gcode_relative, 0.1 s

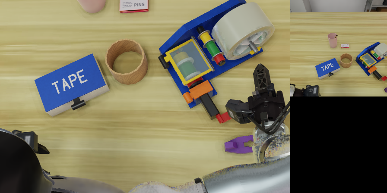R 293 -301 87, 91 3 -42, -39 -27 -88, 39. L 114 119 85, -5 -57 -82, 96 20 -20, 40. Camera 1 -204 877, 30 15 -94, 6 -99 -14

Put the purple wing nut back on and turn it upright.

T1 G91 G1 X-6.2 Y1.2 Z-3.4 A-1.3 B3.4 C-1.6 S48.8
T2 G91 G1 X0.0 Y0.0 Z0.0 A0.0 B0.0 C0.0 S40.0
